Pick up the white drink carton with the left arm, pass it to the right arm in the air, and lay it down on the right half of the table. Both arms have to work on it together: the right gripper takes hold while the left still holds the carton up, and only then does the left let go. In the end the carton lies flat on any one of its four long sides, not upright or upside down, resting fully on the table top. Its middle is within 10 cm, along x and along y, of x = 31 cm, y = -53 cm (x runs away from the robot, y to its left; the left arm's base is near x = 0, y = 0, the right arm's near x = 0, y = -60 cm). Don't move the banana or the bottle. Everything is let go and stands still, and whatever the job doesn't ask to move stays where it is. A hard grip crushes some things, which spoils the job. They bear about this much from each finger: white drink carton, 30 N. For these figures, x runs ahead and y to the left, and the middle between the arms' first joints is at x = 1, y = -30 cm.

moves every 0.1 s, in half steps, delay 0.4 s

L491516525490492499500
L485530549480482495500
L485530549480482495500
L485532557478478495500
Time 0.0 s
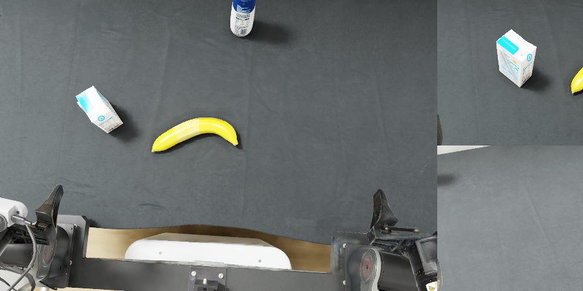C580 R575652259507557582599508485100 L427649264518562576598497480100

L486536565474476493500
L490542571467472492500
L492544573467468492500
L498542568467468492500
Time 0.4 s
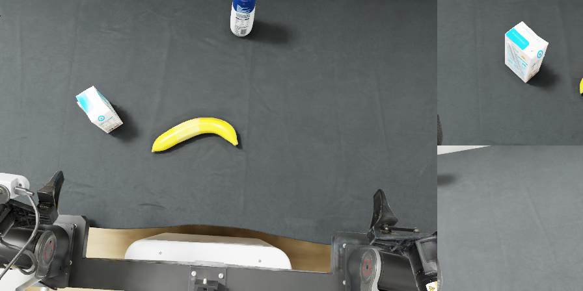C580 R575652259507557582599508485100 L424653271512570570599494488100

L504536566468468494500
L510530564470468494500
L517526561469470492500
L523526559469468492500
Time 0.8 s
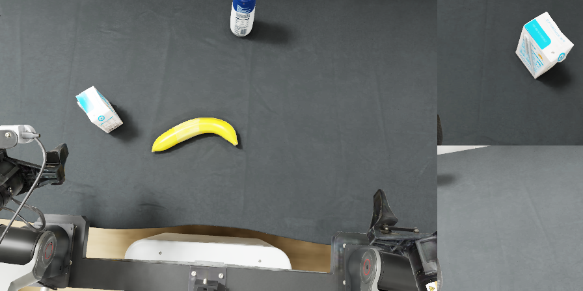C580 R575652259507557582599508485100 L423660280506582557599490504100

L529524556469468492500
L537524552468468494500
L541524546466470494500
L542522538466472494500
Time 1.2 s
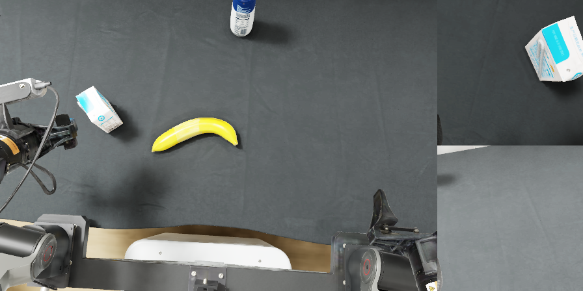C580 R575652259507557582599508485100 L425667290500593537596489525100

L540518530470474494500
L537514522474476493500
L525510509482484495500
L518510507486488497500
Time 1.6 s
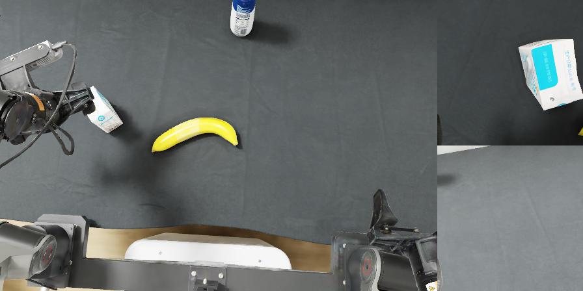C580 R575652259507557582599508485100 L429671298498598522591493540100

L516512505486490497500
L517512509486490497500
L516512507488490497500
L514510507488490497500
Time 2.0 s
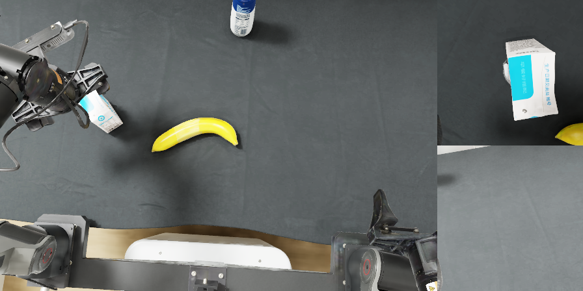C580 R575652259507557582599508485100 L434673303499599510586496551100

L514510507488490497500
L514510507488490497500
L510508503490492499500
L506504500494494498500
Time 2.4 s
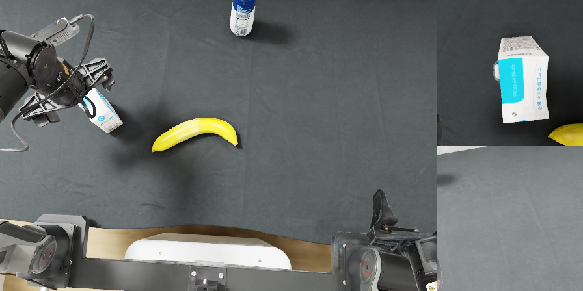C580 R575652259507557582599508485100 L436675305499600505584498554100

L504502496496496500500
L502502496
L502502496
L502502496
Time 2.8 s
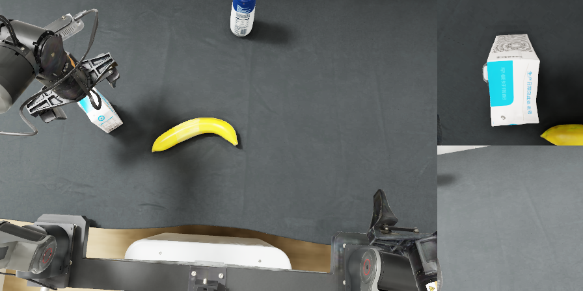C580 R575652259507557582599508485100 L438676306500600501582499557100

hold
hold
hold
hold
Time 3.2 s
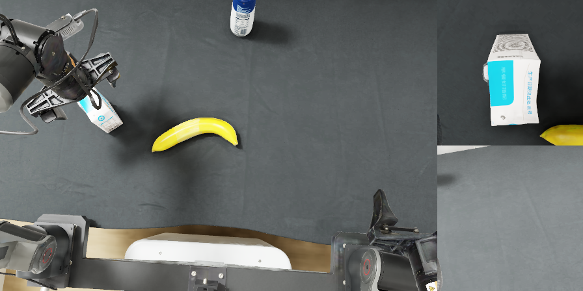C580 R575652259507557582599508485100 L438676306500600500582500558100

hold
L502528498498502498464
L504550498498504498464
L504562496498506498478
L502546500500506500500
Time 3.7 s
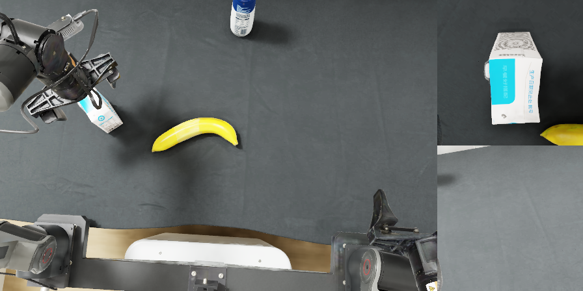C580 R575652259507557582599508485100 L438676306500600499581500559100

L500538500
L500536500
L498536500
L498534500
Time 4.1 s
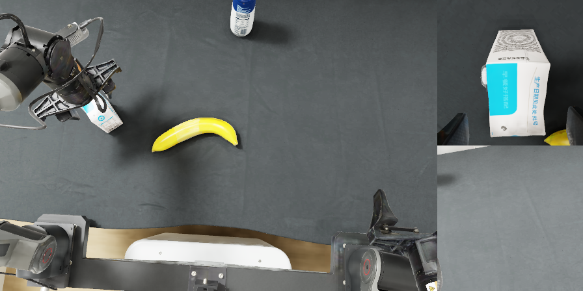C580 R575652259507557582599508485100 L438684305500600496581502558064

L498528500
L498524498
L498524498
L498524498
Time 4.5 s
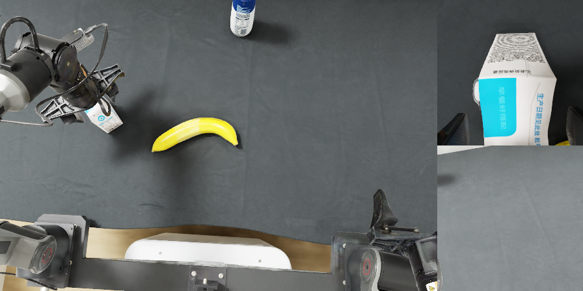C580 R575652259507557582599508485100 L438688305500600496581502558064

L498522498
L498516498
L498510498
L498506498
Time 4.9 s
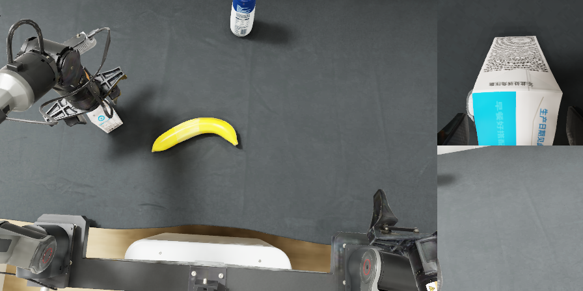C580 R575652259507557582599508485100 L438692305500600497581502558064

L496506498
L498506498
L498504498
hold
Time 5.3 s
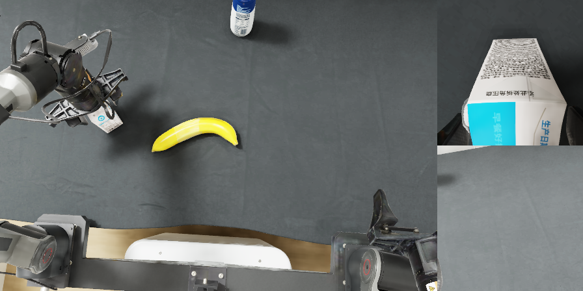C580 R575652259507557582599508485100 L439693305501600497581501558064

hold
hold
hold
R489500513500490498495 L500500500500500500495
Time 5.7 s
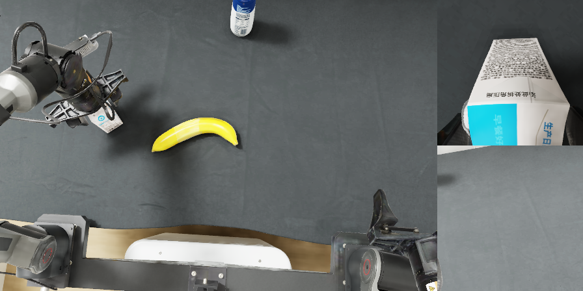C580 R575652259507557582599508485100 L438693305501600497582501557064

R478500527498480498495 L500500500500500500495
R468500538498470496490 L500500500500500500490
R464500542496466494490 L500500500500500500490
R462500540498466494490 L500500500500500500490
R460500540498466494490 L500500500500500500490
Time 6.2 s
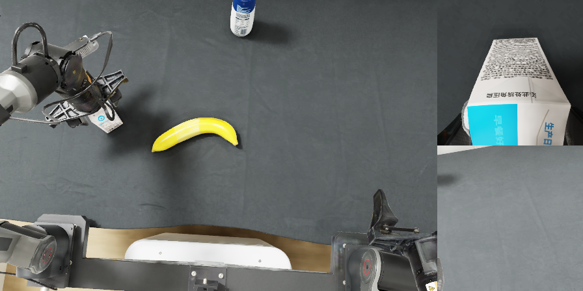C580 R574652260506557582599508487097 L438694305501600497582501557061

R460502536498466494490 L500500500500500500490
R460502536498466494493 L500500500500500500490
R458504532498466494500 L500500500500500500490
R458504532498466494500 L500500500500500500490
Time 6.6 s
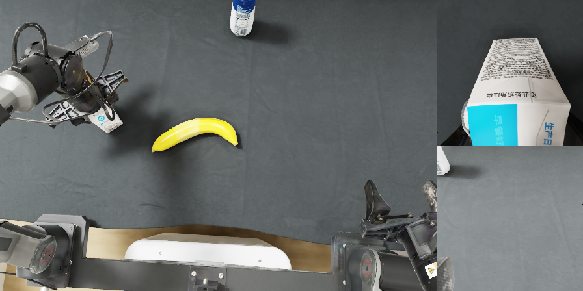C580 R569652266493558581600506504082 L438694305501600497582501557046

R461504526498468494500 L506470500500500498495
R465504522498472496500 L514442497498498496495
R469502520498476496500 L520418499498498496495
R471500520498478496500 L538406498495492488505
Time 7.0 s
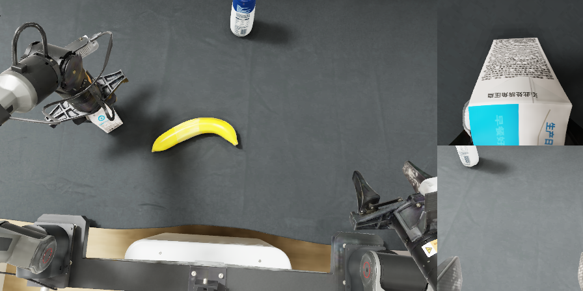C580 R562652271480560578597504522073 L438694305501600497582501557040

R471500520500478496500 L554408495491486482500
R471496520500478496500 L563414488487482479500
R471496518500476496500 L575424486489480477500
R471496516500476498500 L583432483489480477500
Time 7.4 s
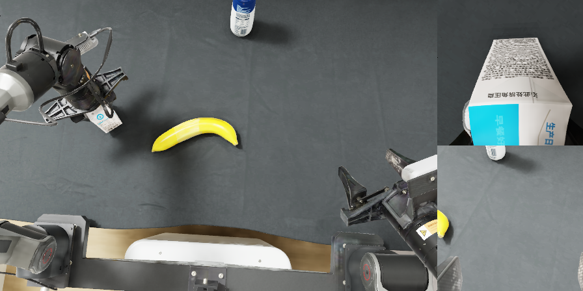C580 R556653274469563571593503538073 L440686304501600494583502556040

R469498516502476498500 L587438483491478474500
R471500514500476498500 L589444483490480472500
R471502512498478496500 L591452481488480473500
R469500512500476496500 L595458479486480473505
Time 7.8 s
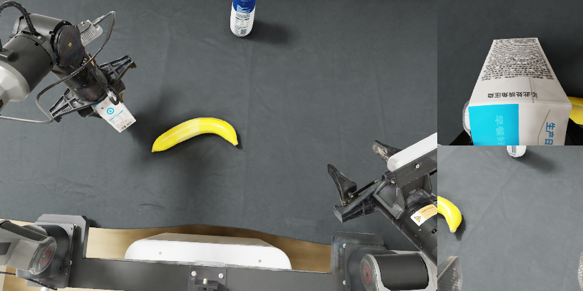C580 R552653276463564567588502548073 L449677303511599488578499562040

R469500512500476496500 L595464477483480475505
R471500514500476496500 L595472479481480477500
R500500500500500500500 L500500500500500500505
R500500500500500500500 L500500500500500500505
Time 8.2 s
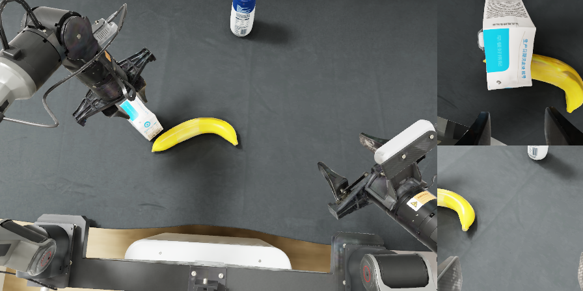C580 R547654278455565561581501559073 L465670300527595485570492571035

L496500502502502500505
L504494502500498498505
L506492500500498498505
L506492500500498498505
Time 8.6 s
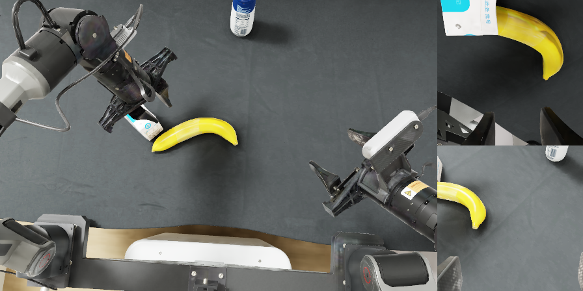C580 R545654279451566557577501564073 L473668298533592481566491575028

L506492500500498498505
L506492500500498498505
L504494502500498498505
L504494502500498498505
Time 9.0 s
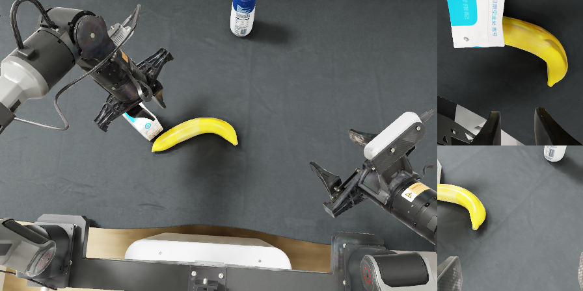C580 R545654279451566558577501564073 L472669298532593481567492574020

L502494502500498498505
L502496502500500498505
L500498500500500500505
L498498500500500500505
